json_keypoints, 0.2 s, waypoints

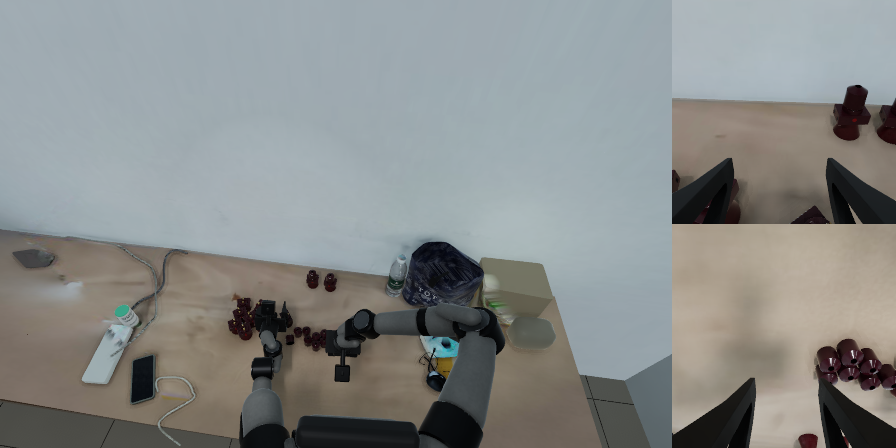R 330 19 146, 10 1 -99, 0 100 1, 40. L 495 255 123, 98 -2 -20, -2 -100 -1, 59. Camera -123 33 1240, 67 2 -74, 4 -100 1
{"right": {"points": [317.2, 17.2, 265.3, 329.6, -11.5, 145.6, 329.6, 48.8, 146.3]}, "left": {"points": [377.2, 257.2, 146.5, 493.9, 215.5, 122.1, 495.7, 294.1, 123.0]}}

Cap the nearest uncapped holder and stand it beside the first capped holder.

{"right": {"points": [319.9, 38.1, 259.5, 336.5, 8.5, 140.5, 335.6, 68.8, 140.7]}, "left": {"points": [361.2, 266.2, 141.9, 479.1, 228.1, 116.8, 478.0, 307.7, 116.9]}}
